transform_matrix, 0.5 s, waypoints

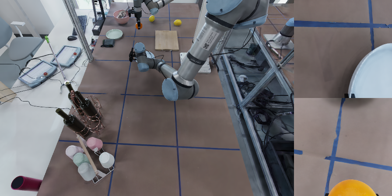R 554 -448 84, 0 0 -100, 17 -99 0, 66. L 475 89 49, -3 -42 -91, -8 -90 42, 4. Camera 383 1102 1001, 4 -56 -83, -100 -5 -1
right matrix: 0.986 0.166 -0.001 0.554 0.166 -0.986 -0.001 -0.448 -0.001 0.000 -1.000 0.084; gripper: 0.066
left matrix: 0.996 -0.080 -0.035 0.475 -0.087 -0.902 -0.423 0.089 0.002 0.424 -0.905 0.049; gripper: 0.004

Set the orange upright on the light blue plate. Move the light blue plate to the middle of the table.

right matrix: 0.986 0.166 -0.001 0.554 0.166 -0.986 0.000 -0.448 -0.001 0.000 -1.000 0.084; gripper: 0.026
left matrix: 0.996 -0.082 -0.036 0.472 -0.090 -0.903 -0.420 0.086 0.002 0.422 -0.907 0.045; gripper: 0.000
